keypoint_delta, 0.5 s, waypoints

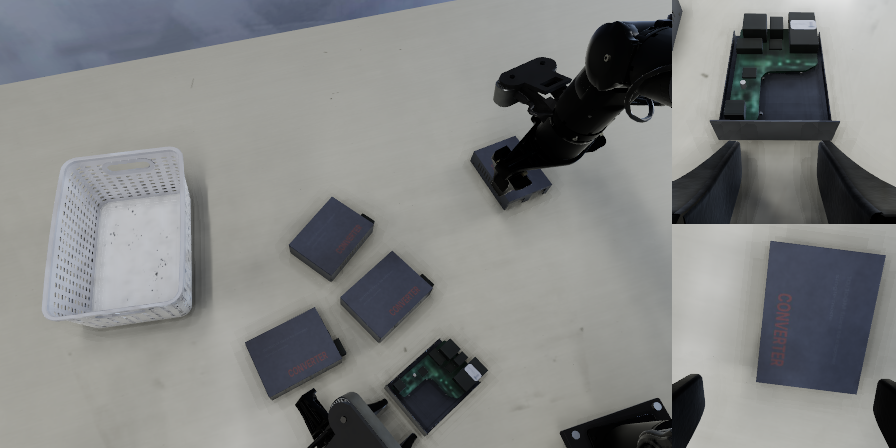R 259 545 370, -7 99 10, 87 1 49, 92. L 62 599 57, 63 58 51, 64 -1 -77, 40. Camera 620, 0 88 47, 100 0 0

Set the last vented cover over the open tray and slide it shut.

R507522514494501510512500495 L503501504497500505503500498
